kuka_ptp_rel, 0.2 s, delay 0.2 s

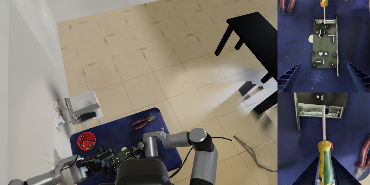R joints -79 -39 96 -103 -53 63 -114, 352 -78 52, 19 6 -98, 84 50 19, 30. L joints -16 79 -51 -133 46 34 89, 247 148 106, 27 -53 -81, -90 -45 0, 103. Camera 50 -15 1295, 49 -1 -87, -3 -100 0

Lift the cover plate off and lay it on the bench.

R: PTP_REL {A1 0.28, A2 -0.22, A3 -0.12, A4 0.18, A5 -0.11, A6 -0.54, A7 -0.16}
R: GRIP(0.0)
L: PTP_REL {A1 -0.54, A2 -2.44, A3 -1.18, A4 2.49, A5 0.36, A6 -0.92, A7 1.97}
L: GRIP(103.0)
